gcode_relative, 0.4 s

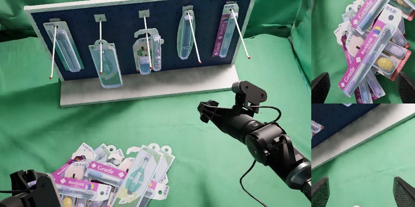R 365 -131 193, 66 31 -69, -15 -84 -52, 73. L 161 266 187, 48 -22 -85, -85 -37 -38, 81. Camera -8 4 908, 49 2 -87, 0 -100 -2

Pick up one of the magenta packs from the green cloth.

T1 G91 G1 X3.0 Y3.0 Z0.1 A0.1 B0.7 C-0.1 S71.9
T2 G91 G1 X0.4 Y0.4 Z1.1 A0.2 B0.8 C-0.8 S79.8
